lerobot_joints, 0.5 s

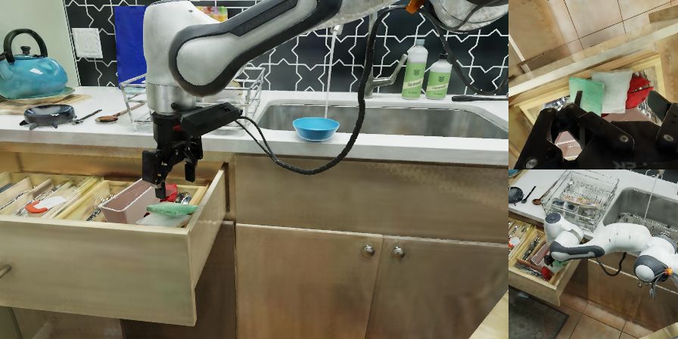R joints 20 50 20 -69 -18 121 18, 645 422 -50, 4 1 -100, -38 93 -1, 89. Camera 40 709 271, 71 -58 -39, -63 -78 0
{"j1.pos": 20.2, "j2.pos": 49.8, "j3.pos": 19.7, "j4.pos": -68.9, "j5.pos": -17.6, "j6.pos": 120.9, "j7.pos": 18.3, "grip.pos": 100}

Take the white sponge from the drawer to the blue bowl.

{"j1.pos": 21.6, "j2.pos": 52.6, "j3.pos": 19.6, "j4.pos": -65.5, "j5.pos": -17.5, "j6.pos": 119.8, "j7.pos": 18.5, "grip.pos": 100}
